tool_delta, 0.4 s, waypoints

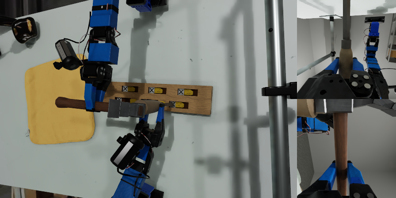R -290 393 -17, -8 -9 -99, 4 -100 8, 16. L -199 522 -27, 30 5 95, -95 2 30, 29. Camera 699, -38 93 -1, 93 38 0

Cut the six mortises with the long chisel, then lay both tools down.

R493528501510499527484 L497499500500500500471
